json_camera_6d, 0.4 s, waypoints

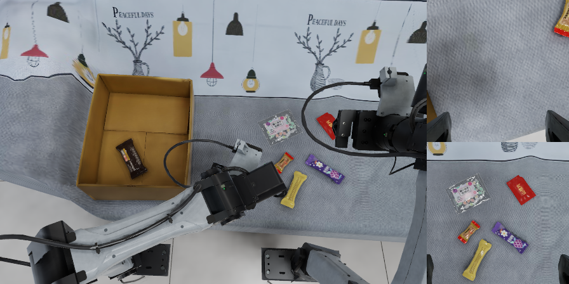R 292 -30 543, 2 -16 99, 100 3 -1, 98. L 53 92 672, 12 -7 99, 93 35 -9, 73. Camera 806, 0 -34 -94
{"right": {"position": [0.292, -0.030, 0.543], "rotation": [0.030, -0.987, -0.161, 0.999, 0.033, -0.015], "gripper": 0.098}, "left": {"position": [0.053, 0.092, 0.672], "rotation": [0.339, -0.934, -0.111, 0.933, 0.349, -0.090], "gripper": 0.073}}

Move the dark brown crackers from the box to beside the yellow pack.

{"right": {"position": [0.292, -0.030, 0.543], "rotation": [0.030, -0.987, -0.161, 0.999, 0.033, -0.014], "gripper": 0.098}, "left": {"position": [-0.112, 0.046, 0.631], "rotation": [-0.022, -0.999, 0.046, 0.998, -0.020, 0.062], "gripper": 0.073}}
